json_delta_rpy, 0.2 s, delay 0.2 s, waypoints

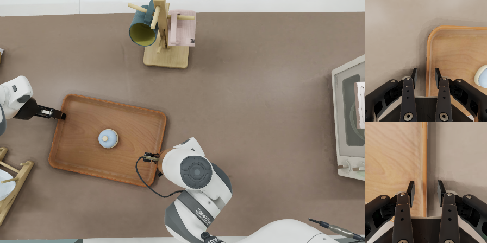R 389 85 27, 5 33 -94, -21 -92 -33, 38. L 544 434 23, -10 -32 -94, -20 -92 33, 38. Camera 437 -1 881, 9 0 -100, -3 -100 -1

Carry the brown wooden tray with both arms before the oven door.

{"right": {"position": {"x": 2.4, "y": 6.0, "z": -3.2}, "rotation": {"roll": 0.5, "pitch": -1.3, "yaw": -1.0}, "grip": 0.44}, "left": {"position": {"x": 1.6, "y": -4.1, "z": 0.6}, "rotation": {"roll": -0.6, "pitch": -1.3, "yaw": -0.5}, "grip": 0.44}}
